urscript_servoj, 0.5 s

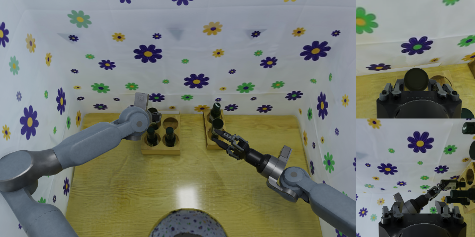R joints -21 9 -40 117 151 -14 -25, 456 -112 280, 57 82 0, 1 -1 -100, 65. L joints -24 -47 65 -97 -126 28 -53, 625 124 138, 56 -11 -82, -17 -99 1, 46. Camera 9 7 1182, 50 1 -87, 0 -100 -1
servoj([-0.3622, 0.1523, -0.7011, 2.0335, 2.6286, -0.2472, -0.4418]) # right
rq_move(94) # right
servoj([-0.4230, -0.8181, 1.1330, -1.6928, -2.1924, 0.4917, -0.9171]) # left
rq_move(141) # left

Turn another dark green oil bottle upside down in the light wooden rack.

servoj([-0.4308, 0.1563, -0.6256, 2.0336, 2.6244, -0.2533, -0.4306]) # right
rq_move(91) # right
servoj([-0.4456, -0.8310, 1.1811, -1.6845, -2.1919, 0.4709, -0.9088]) # left
rq_move(251) # left
